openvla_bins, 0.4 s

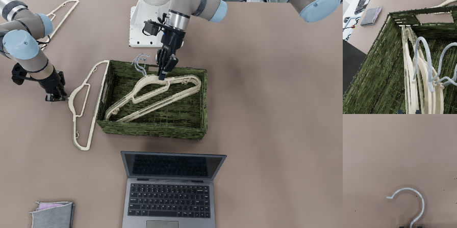R -442 -73 896, -6 42 91, 7 -90 42, 20. L -39 -141 816, -30 88 38, -41 -48 78, 19. Camera 824, 5 -42 -91

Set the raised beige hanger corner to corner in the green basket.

128 129 129 128 128 128 58 136 102 110 128 128 128 51
